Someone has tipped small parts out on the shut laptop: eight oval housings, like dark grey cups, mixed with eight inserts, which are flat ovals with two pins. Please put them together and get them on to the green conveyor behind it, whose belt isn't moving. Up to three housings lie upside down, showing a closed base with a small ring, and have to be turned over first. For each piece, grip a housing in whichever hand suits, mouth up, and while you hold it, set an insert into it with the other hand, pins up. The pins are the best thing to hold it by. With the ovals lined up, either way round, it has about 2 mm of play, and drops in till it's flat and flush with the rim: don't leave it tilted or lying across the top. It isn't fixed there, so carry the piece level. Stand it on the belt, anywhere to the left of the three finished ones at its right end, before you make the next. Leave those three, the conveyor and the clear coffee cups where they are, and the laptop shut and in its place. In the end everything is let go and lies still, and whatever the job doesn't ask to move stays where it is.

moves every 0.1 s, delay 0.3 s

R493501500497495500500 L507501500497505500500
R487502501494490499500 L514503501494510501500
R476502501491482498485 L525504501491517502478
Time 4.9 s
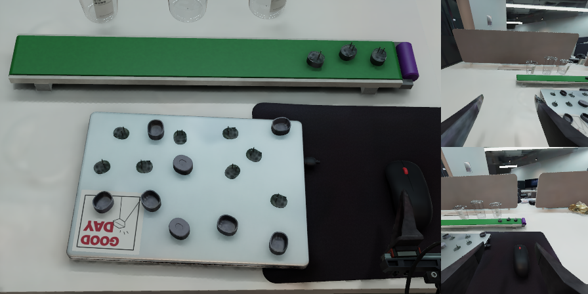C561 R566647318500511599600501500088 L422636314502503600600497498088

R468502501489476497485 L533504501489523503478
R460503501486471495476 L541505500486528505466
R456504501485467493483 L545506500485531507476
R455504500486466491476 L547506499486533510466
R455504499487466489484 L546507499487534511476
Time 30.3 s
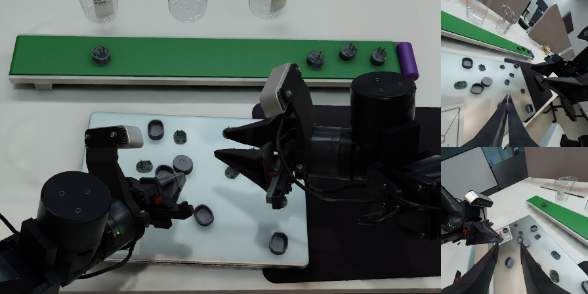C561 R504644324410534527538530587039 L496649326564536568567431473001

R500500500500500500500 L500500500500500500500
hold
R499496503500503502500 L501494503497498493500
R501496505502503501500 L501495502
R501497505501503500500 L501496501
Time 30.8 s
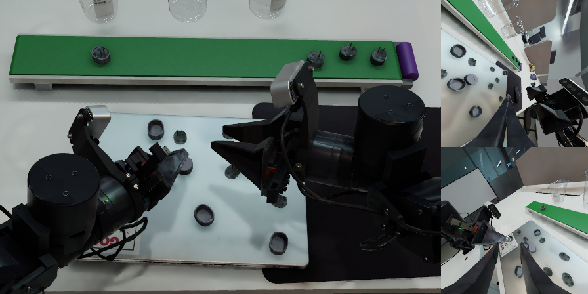C561 R502639324409527532541542581039 L496643331564528571539408501000

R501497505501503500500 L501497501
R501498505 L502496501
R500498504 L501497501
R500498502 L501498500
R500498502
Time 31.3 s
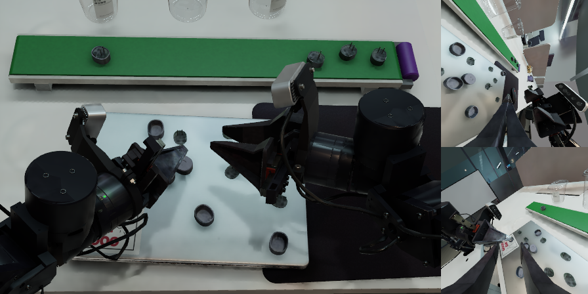C561 R502639324410526534542542580039 L496642331564527572535407503000

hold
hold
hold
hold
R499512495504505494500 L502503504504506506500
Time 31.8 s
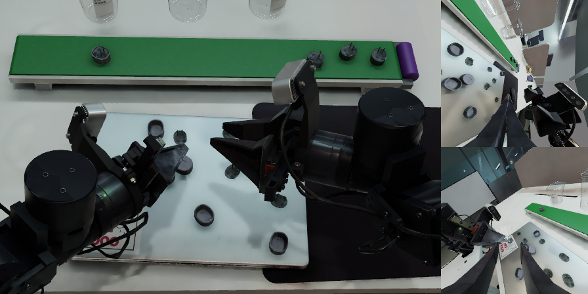C561 R502638325410526535543542580039 L496642331565526572535406503000

R499523489507509487500 L504507509508511511500
R500541482509515477500 L507513514516521519514
R501553479509519470500 L509517517521528524508
R503556478507518468500 L512520520529536527514
R505552481505517469500 L514522520534541529509
R506535489503512478500 L513524520538544527512
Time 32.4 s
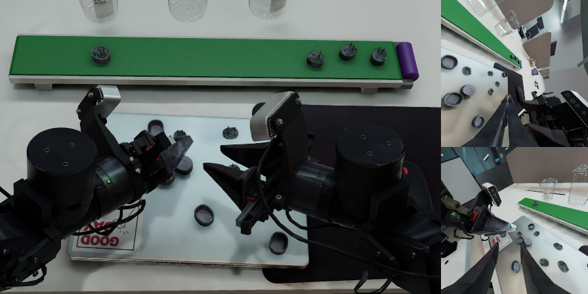C561 R501649320421538549559525577039 L498644336572529563548414484006

R507523494500508486500 L513524520540545525507
R506511498500504493500 L511524517538542520500
R503507499499501497500 L509522513535540516500
R502503500 L507517507527532511500
R501503500 L505513503520525507500
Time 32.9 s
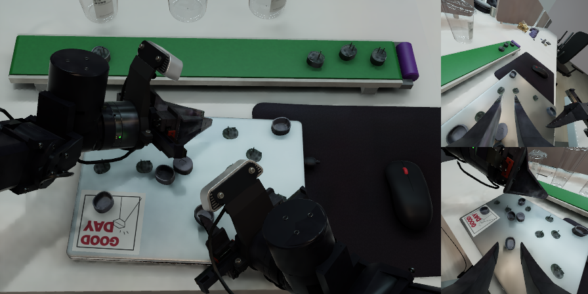C561 R502667314448557564576496565039 L504653349588537530544463418022

R501503499 L502508499510514504500
R501503499 L500504496503507502500
R501502499 L500501496
R501502499 L500501496
L500501496
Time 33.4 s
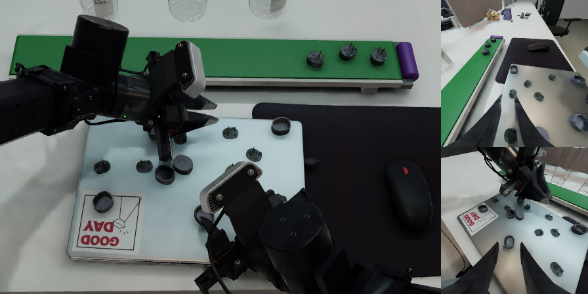C561 R503668314449558564576495565039 L507660353589544509511499401022

L500501496
L500501497
L500501498
hold
hold
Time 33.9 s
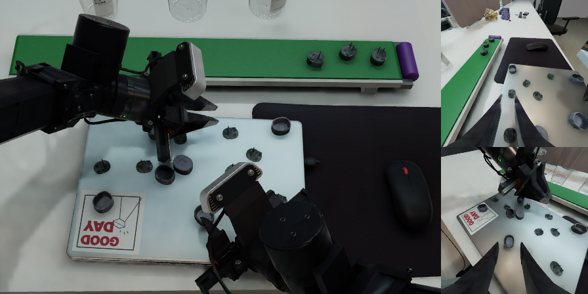C561 R503668313450558564576495565039 L507660353589544508509499400022

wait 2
R499503500 L504506500
R498506500 L508511500
R496509502 L512516501
R495510504 L516518502501500499500
R493510506 L512514503
R492510508 L508507504
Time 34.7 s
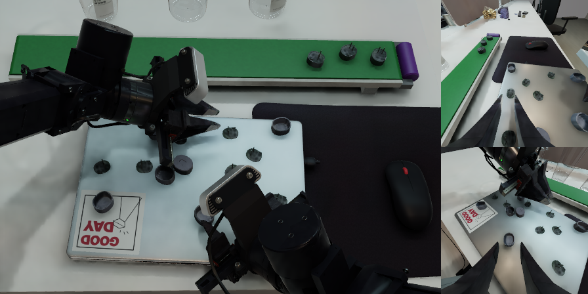C561 R503671313450559563576495565039 L509663352589544506508498400022

R493507508 L505500505
R493503507 L504500504
R494499505 L503500503
R496498504 L502499503
R497497503 L502499503
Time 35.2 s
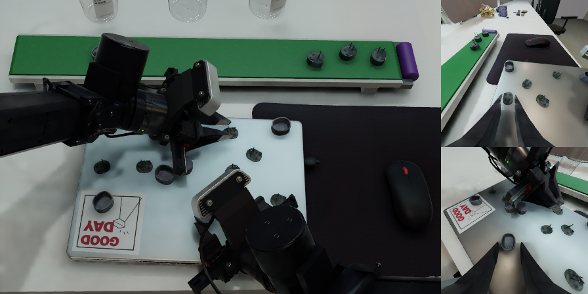C561 R501677315451560563576495565039 L513668352590544506507498400022

R497497503 L501499503
R498497502 L501499503
R498497502 L501499503
R498497502502499501461 L501499502501500500478
R498498502502499501461 L500500501501500500478
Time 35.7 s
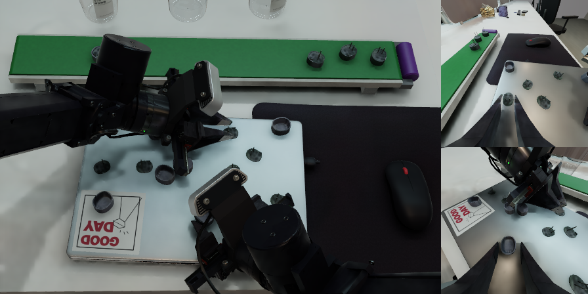C561 R500678316450559563576495565039 L513668352590544506508498400022

R499499501501500500476 L500501500500500501490
R500500500500500500478 L500501500500500501494
R500500500500500500478 L500501499500500500494
R500500500500500500478 L500501499500500500494
R500494500 L500494499
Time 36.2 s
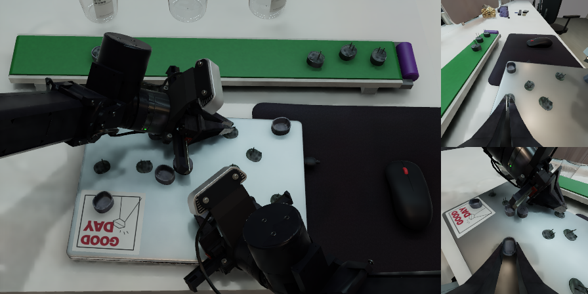C561 R500677317449558564576495565023 L514668353590544507508499400007

R500487500 L499487500
R497476502500492500490 L489475492499501501494
R494471504500484499490 L480462485501502500494
R490474507500472499490 L464460473501503500494
R486480507500463498490 L454466465500504500494
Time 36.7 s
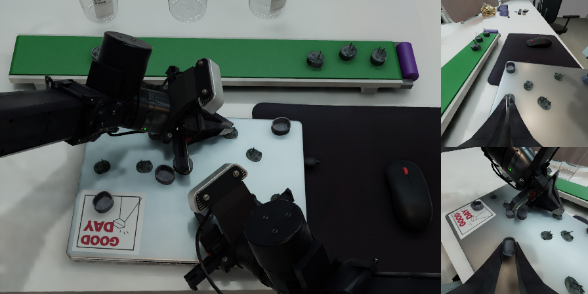C561 R499674317448558563575495566023 L513667352589545507508498400007

R484483506500458498490 L449470459499506500494
R484485504501455498490 L449470456500506500494
R487488501500461499490 L461476459500506500494
R490491497499468500490 L472482465500506499494
R495495493499480500490 L490493476499504499494
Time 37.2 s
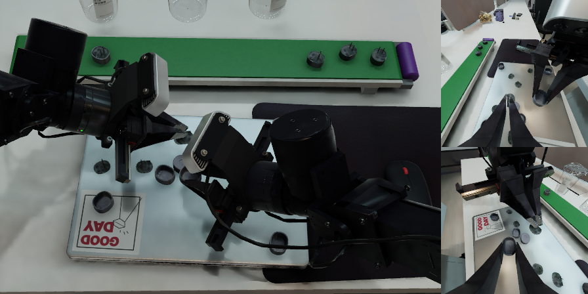C561 R496662323425558533537494593023 L495650339589546504505500400007

R499499493499490500490 L501499485499503499494
R499500494499496500490 L506501494
R499499497 L504499498
R499498497 L502499499
R499498497
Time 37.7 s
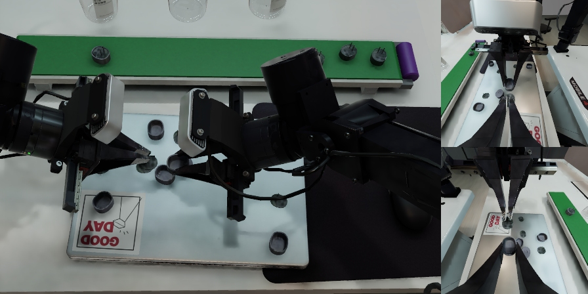C561 R494658324419558507504494600023 L486644327589546499499500400007

R499499497
hold
hold
hold
hold
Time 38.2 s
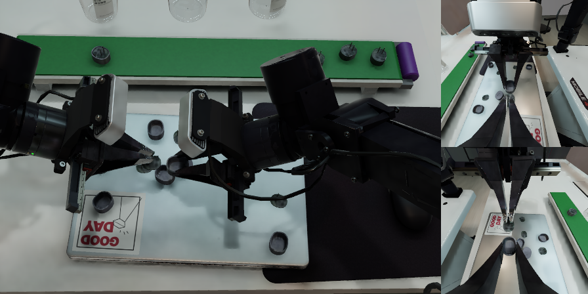C561 R494658323419558505503494600023 L487644327589545499499501400007

hold
L506497500499500496494
L511495500500500492494
L517495500500500489494
L520497501500500488494
L517499502500500490494
L513502503500500492494
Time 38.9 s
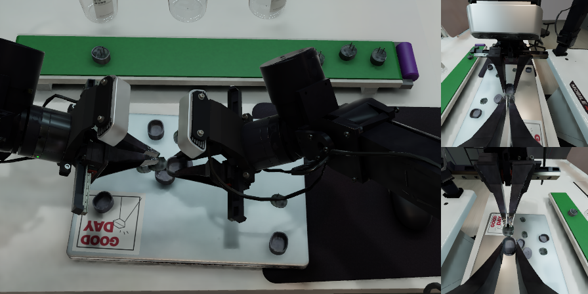C561 R494658323419558505502495600023 L490644327591540499499500400007

L507503502500500496494
L504504501
L500503501
L499503501
L497501500
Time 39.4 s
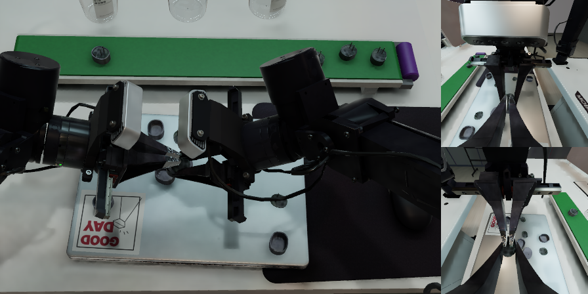C561 R494658323419558505502495600023 L495645327596530499499500400007

L495502500
L494502500500500503494
L494502500500500506494
L496503501500499510494
L498503502501499512494
